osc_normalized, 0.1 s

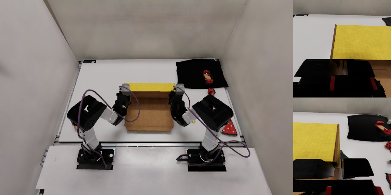R 375 -152 79, 98 0 -21, 0 -100 0, 8. L 379 159 76, 98 1 -22, 1 -100 -1, 8. Camera -209 2 946, 54 2 -84, 1 -100 -2

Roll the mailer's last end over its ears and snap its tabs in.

[0.001, -0.002, 0.002, 0.000, 0.000, 0.000, 1.00, 0.002, 0.005, -0.002, 0.000, 0.000, 0.000, 1.00]
